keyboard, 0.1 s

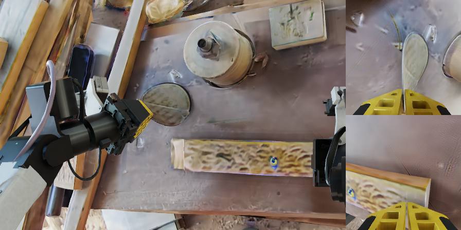R -80 678 -1, -42 90 9, 90 43 -1, 0. L -399 652 78, 34 89 31, 66 -46 60, 1. Camera 713, -46 88 10, 89 46 0

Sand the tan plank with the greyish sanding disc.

L> f5 w1 x1
